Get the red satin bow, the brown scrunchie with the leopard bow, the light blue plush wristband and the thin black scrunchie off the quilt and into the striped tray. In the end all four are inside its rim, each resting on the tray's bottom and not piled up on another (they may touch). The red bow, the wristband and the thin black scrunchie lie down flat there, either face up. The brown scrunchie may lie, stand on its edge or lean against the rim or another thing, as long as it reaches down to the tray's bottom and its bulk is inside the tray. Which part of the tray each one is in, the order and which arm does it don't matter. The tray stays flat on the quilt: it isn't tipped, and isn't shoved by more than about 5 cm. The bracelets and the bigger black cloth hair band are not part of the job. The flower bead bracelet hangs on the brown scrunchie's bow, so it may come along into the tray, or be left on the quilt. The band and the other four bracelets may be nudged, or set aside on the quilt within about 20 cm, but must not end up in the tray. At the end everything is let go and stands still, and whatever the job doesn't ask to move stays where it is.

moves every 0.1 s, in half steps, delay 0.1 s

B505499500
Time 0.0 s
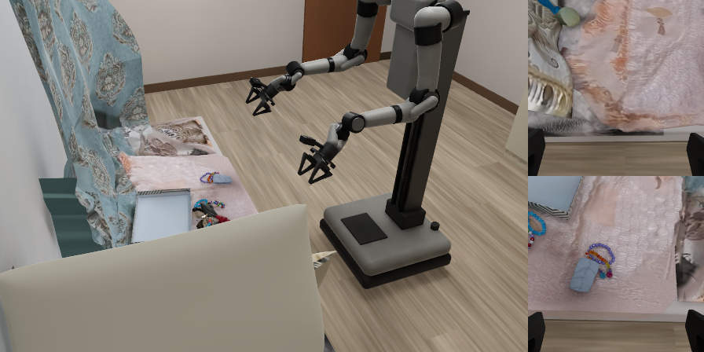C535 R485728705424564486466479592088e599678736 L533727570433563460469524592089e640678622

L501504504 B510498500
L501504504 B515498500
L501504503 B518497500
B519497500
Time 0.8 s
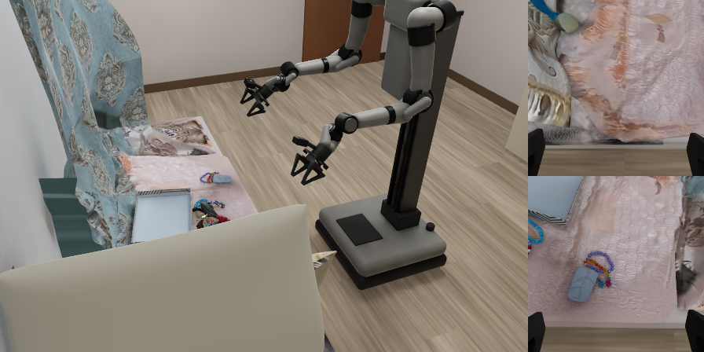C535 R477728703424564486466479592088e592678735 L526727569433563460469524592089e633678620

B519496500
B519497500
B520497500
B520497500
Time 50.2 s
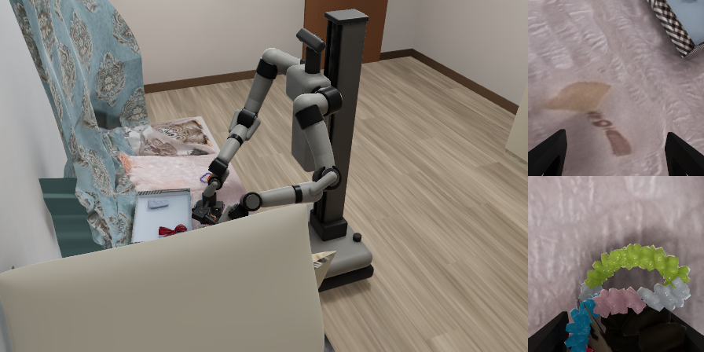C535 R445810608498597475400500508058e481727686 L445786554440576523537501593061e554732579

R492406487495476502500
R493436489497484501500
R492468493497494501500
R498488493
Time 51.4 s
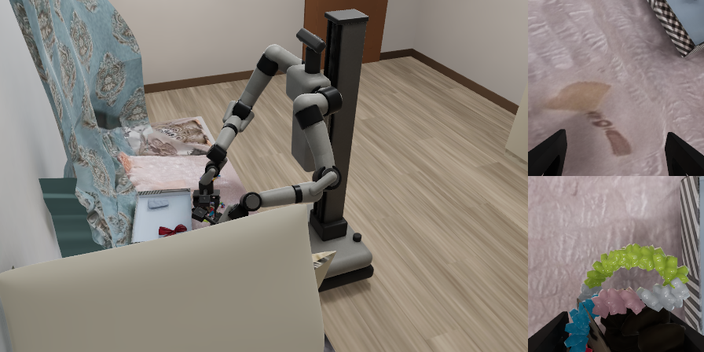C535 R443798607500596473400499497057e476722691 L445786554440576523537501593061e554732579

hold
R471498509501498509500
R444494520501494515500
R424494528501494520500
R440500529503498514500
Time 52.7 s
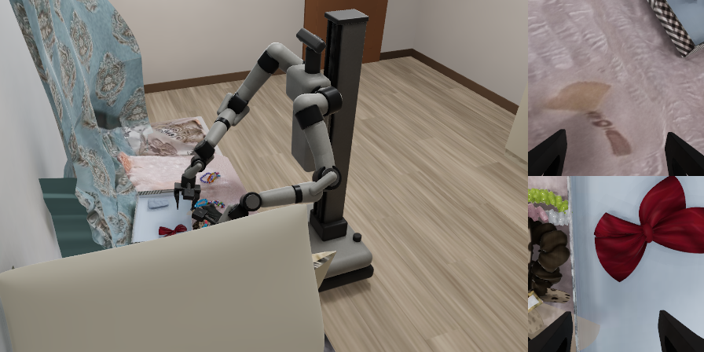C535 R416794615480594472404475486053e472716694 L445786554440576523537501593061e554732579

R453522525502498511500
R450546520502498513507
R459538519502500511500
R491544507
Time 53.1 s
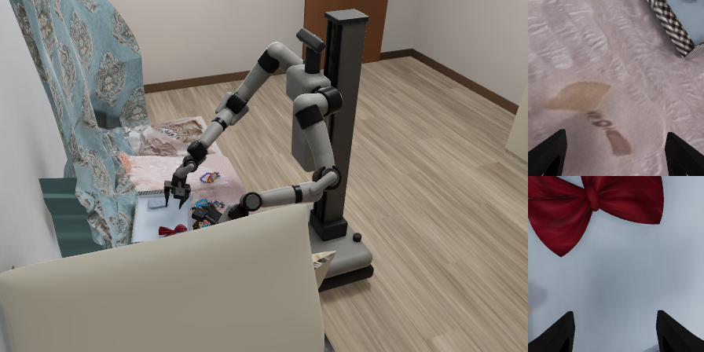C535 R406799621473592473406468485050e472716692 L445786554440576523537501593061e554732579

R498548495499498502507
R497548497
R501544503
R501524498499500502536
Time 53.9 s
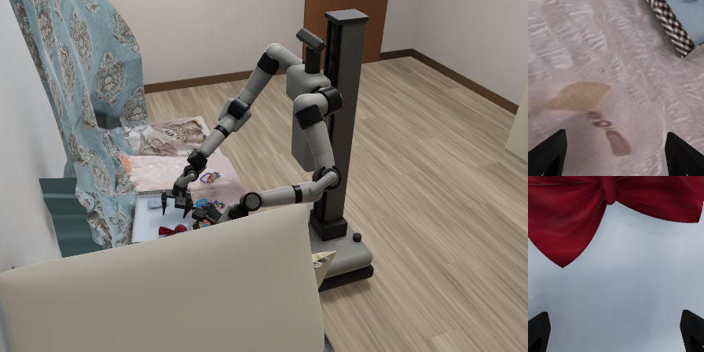C535 R406808619473592472407468484081e474718686 L445786554440576523537501593061e554732579

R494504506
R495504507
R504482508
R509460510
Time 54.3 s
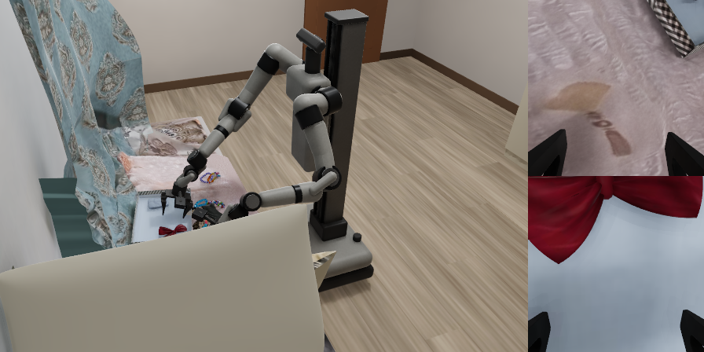C535 R407808619473592472407468484081e474717688 L445786554440576523537501593061e554732579

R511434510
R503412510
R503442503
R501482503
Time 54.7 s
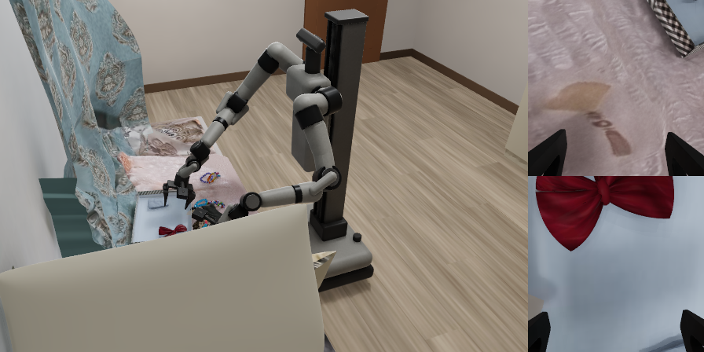C535 R408792619471591471408465484081e472715696 L445786554440576523537501593061e554732579

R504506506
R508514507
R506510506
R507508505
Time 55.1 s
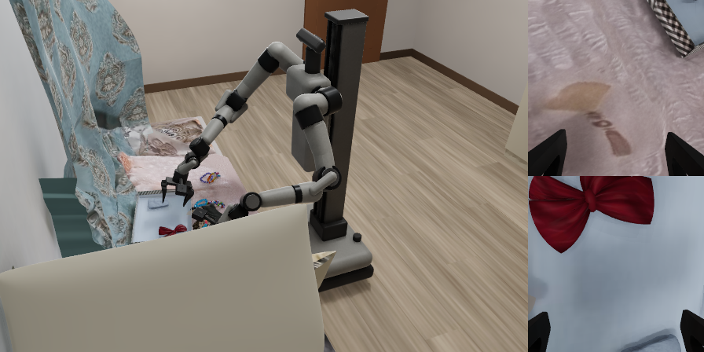C535 R408792619471591471408465484081e471714697 L445786554440576523537501593061e554732579

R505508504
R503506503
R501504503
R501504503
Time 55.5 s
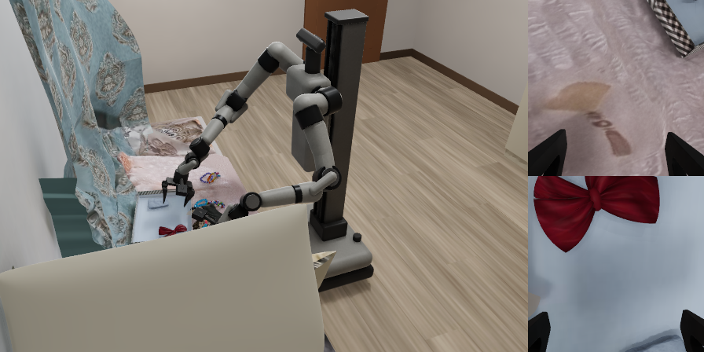C535 R408793619472592472407466484081e471714697 L445786554440576523537501593061e554732579

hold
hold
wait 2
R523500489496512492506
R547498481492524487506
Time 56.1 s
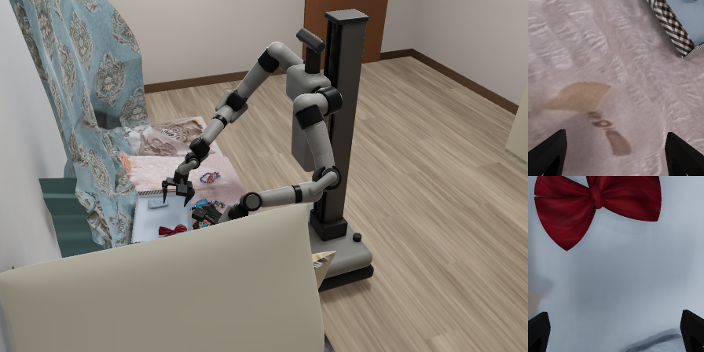C535 R410794621473593474406469487083e471715697 L445786554440576523537501593061e554732579

R560496469489526483505
R558492464486526484500
R555490467488528485500
R558494468488528485500
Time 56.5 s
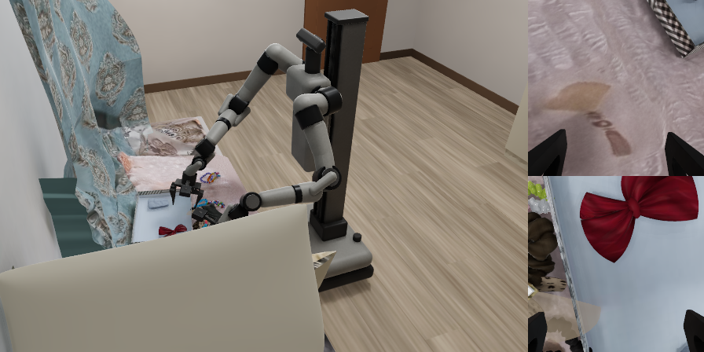C535 R422794617479594473402481508086e474720697 L445786554440576523537501593061e554732579

R537494475491516490500
R530494477492514493500
R530494483493518491500
R532490476492516493500
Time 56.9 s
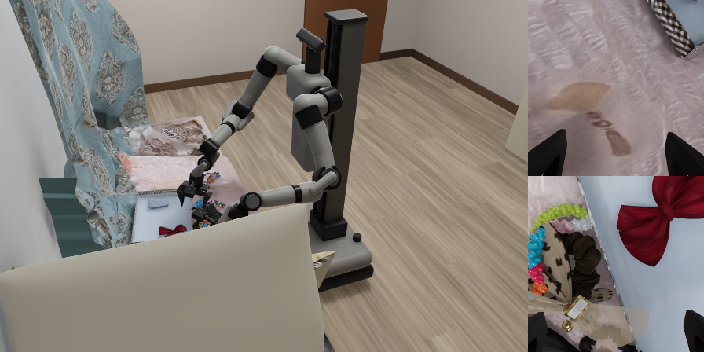C535 R429793614483594471403489522086e478726696 L445786554440576523537501593061e554732579

R525496479493508495500
R514496486495508496500
R510492489495510496500
R514490484494508498500
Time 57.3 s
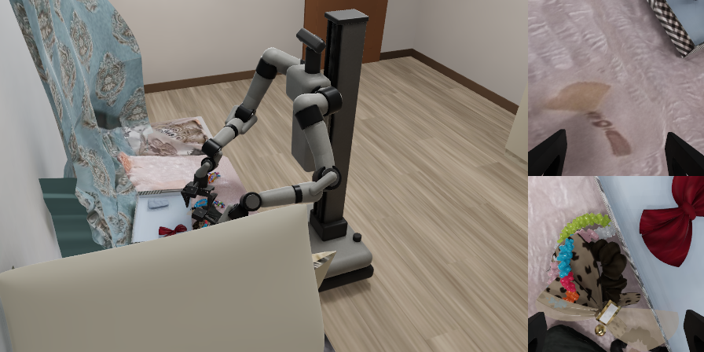C535 R434794613486594470404495528086e480730694 L445786554440576523537501593061e554732579

R514492484494508498500
R511494487497508497500
R509494488497508497500
R509492486496508499500
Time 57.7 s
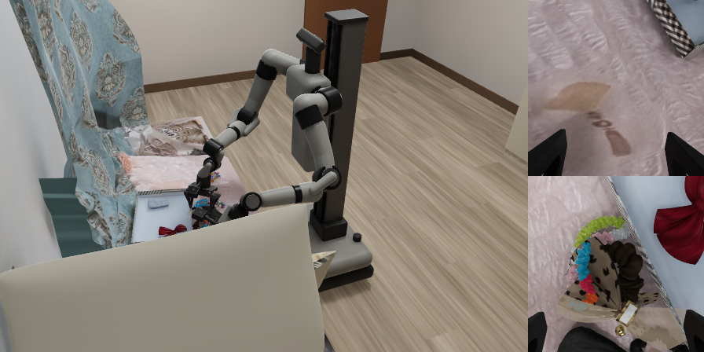C535 R437794611488594469406499533086e483732693 L445786554440576523537501593061e554732579

R506494489496506501500
R502494490e498500499
R496494494e494494500
R490496498
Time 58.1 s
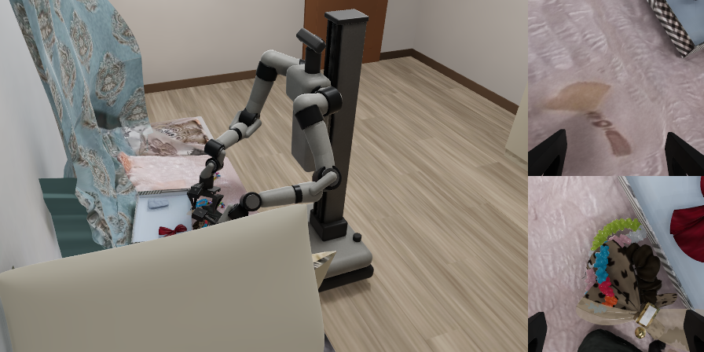C535 R440793609489594467407502535086e484733692 L445786554440576523537501593062e554732579

R487498502
R491500501
R494500500
R494500500
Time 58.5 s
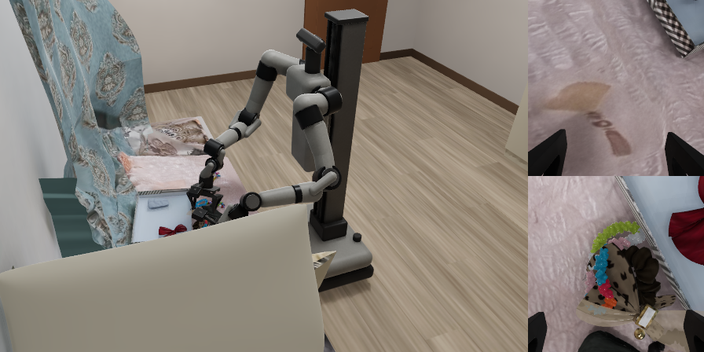C535 R439793609488594467407501536086e484733692 L445786554440576523537501593062e554732579

R496500501
hold
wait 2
R499530502501504503495
R501562504500510506495
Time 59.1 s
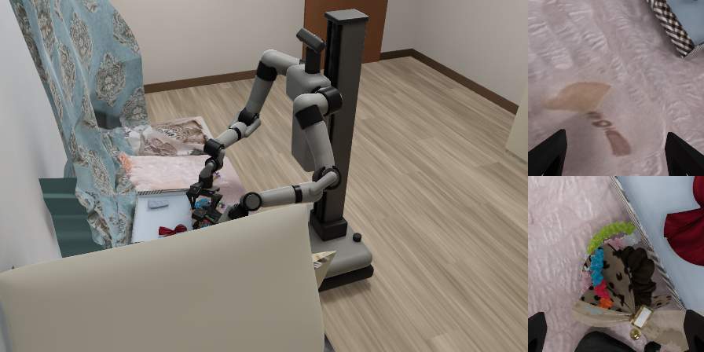C535 R438793609486593467407498536085e485734692 L445786554440576523537501593062e554732579

R504568506501510504495
R513562498
R500544487
R493520485
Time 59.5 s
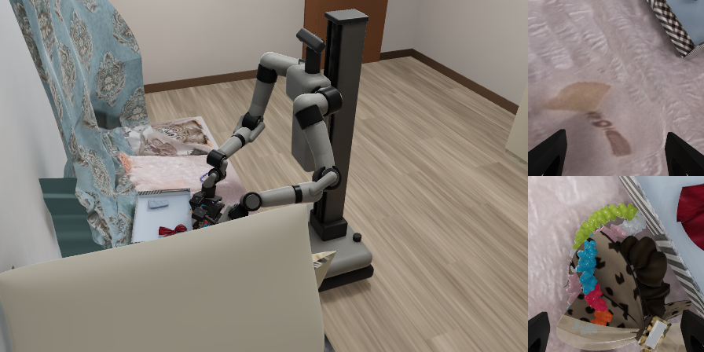C535 R439807611483594469409497540082e488737690 L445786554440576523537501593062e554732579

R500516483
R502520484
R502520488
R502514488
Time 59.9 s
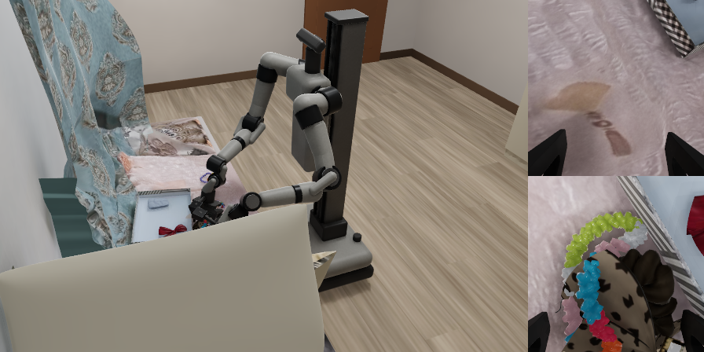C535 R438810608483593468409497540082e488736687 L445786554440576523537501593062e554732579

R504516489
R504516489
R506512496
R508514496
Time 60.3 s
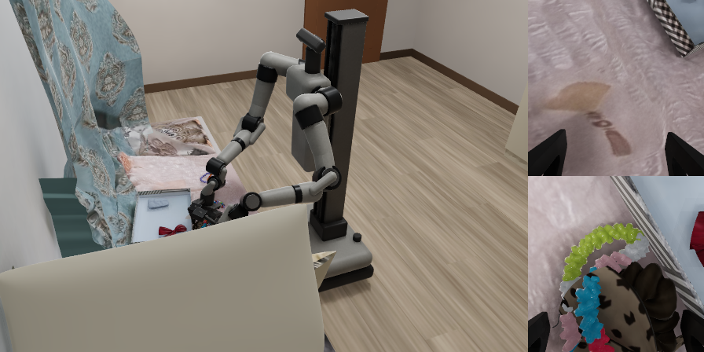C535 R438811606482593468409496540082e488735685 L445786554440576523537501593062e554732579

R508516496
R508518495
R507514498
R508512501
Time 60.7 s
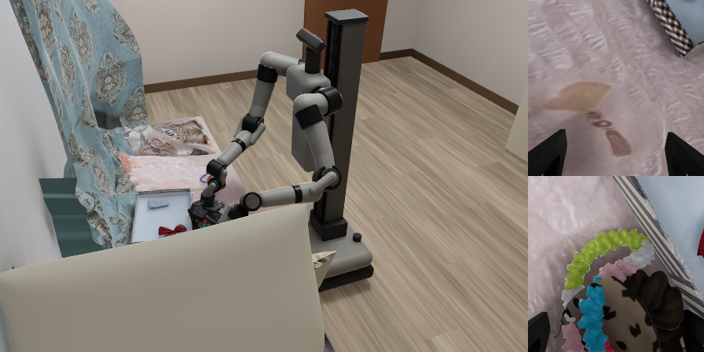C535 R438813605482593468409496540082e488735684 L445786554440576523537501593062e554732579

R508510503501502498495
R506510502501502498495
R508508501501500498493
R508508501501500498493
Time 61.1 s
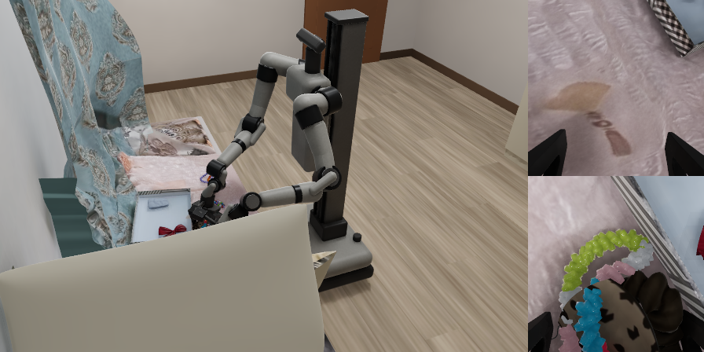C535 R437813605481593468409496541076e489735683 L445786554440576523537501593062e554732579

R506508502501500498493
R504506499501500498493
R504504499501500498493
R504502499501500498493
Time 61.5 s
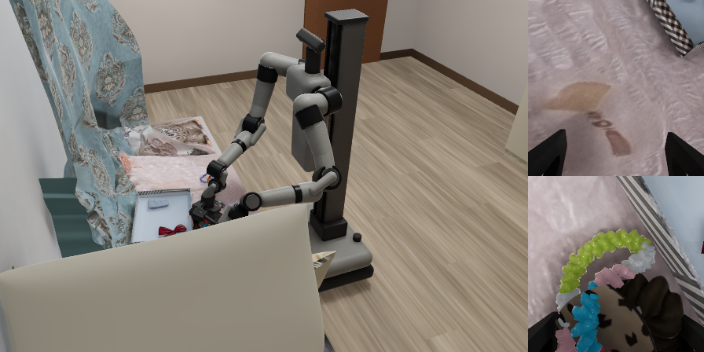C535 R438813605481593468409496541068e489735683 L445786554440576523537501593062e554732579

R503502499498500499493
R502502501498500499495
R501502498500500500495
R501504503500500500506
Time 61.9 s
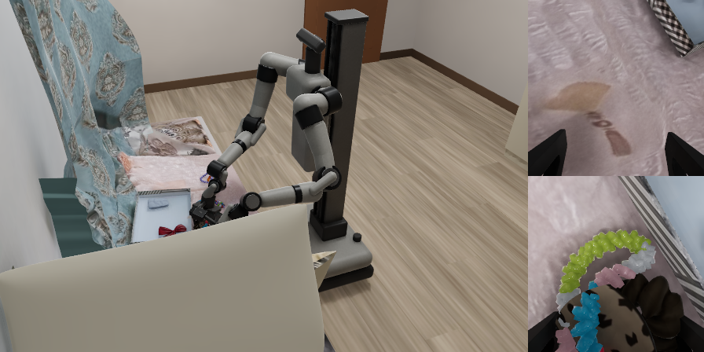C535 R438813605481593468409496541067e489735683 L445786554440576523537501593062e554732579

hold
hold
R499504502
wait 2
R499486502
R501470503
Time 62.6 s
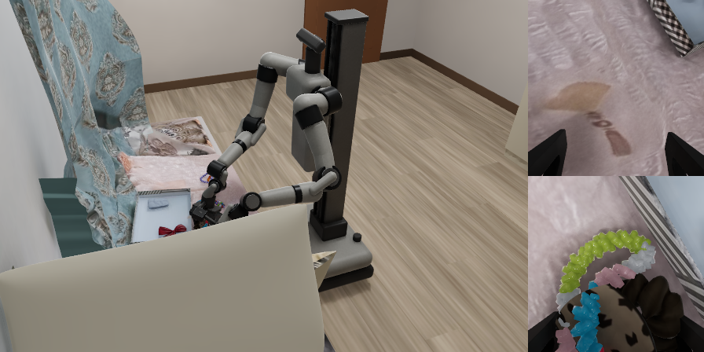C535 R439813606482593468409496541067e489736685 L445786554440576523537501593062e554732579

R502454501500494500500
R498442493499486502500
R499430497502478501500
R487412500503474503500
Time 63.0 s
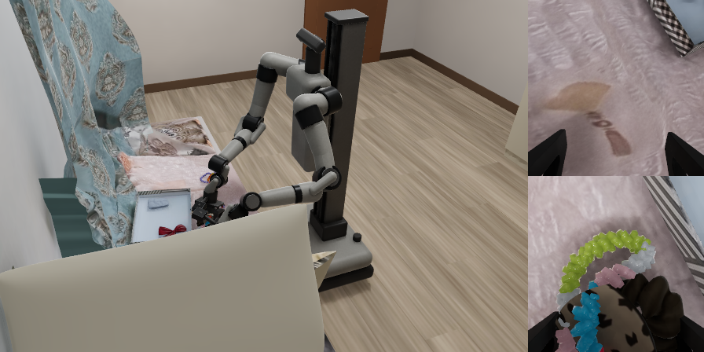C535 R442805607487594468406498533067e487735688 L445786554440576523537501593062e554732579

R484436496501482504500
R484472496501494504500
R494496498
hold
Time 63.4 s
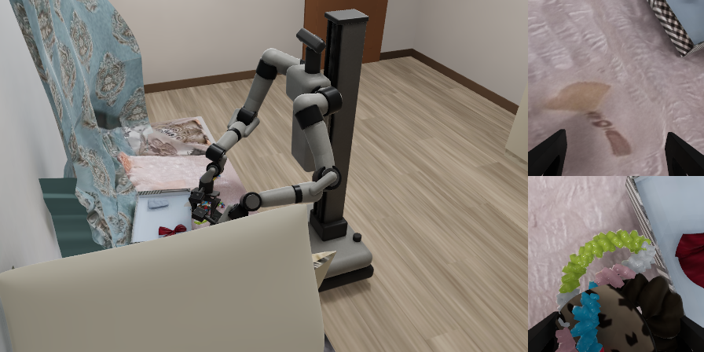C535 R439796606487593467403496526067e482730691 L445786554440576523537501593062e554732579

R499498496
R499498497
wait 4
R473500511501496504500
R445498523501492509500
R421492531501488515500
R443492522502494513500
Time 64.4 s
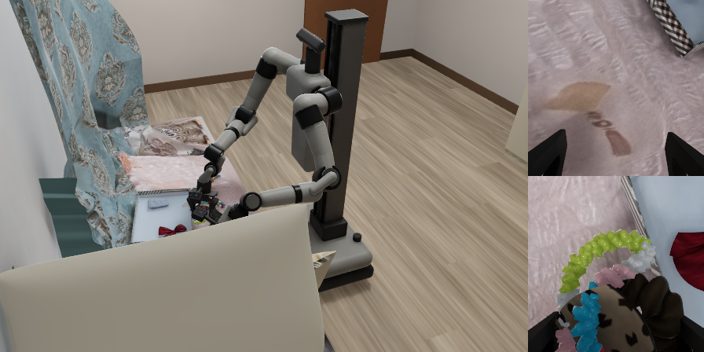C535 R433797609487593466402493521067e479727692 L445786554440576523537501593062e554732579

R445494523502494513500
R436492519502490513500
R422498533505488515500
R440492525503494514500
